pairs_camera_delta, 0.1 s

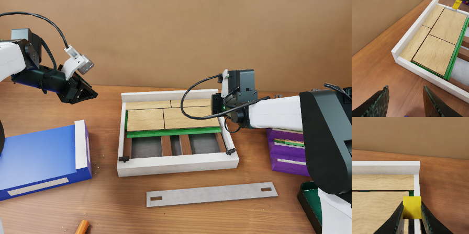R 145 -49 764, -10 -18 98, 99 -5 10, 20. L -248 -76 689, 60 16 79, 59 57 -57, 41. Camera 590, 3 -72 -69

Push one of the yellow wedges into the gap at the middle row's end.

R: position x=-1 y=+26 z=+22 rotation rx=-2.9 ry=+0.2 rz=-0.3 grip=-13 | L: position x=+0 y=+0 z=+0 rotation rx=+0.1 ry=+0.1 rz=+0.0 grip=-1
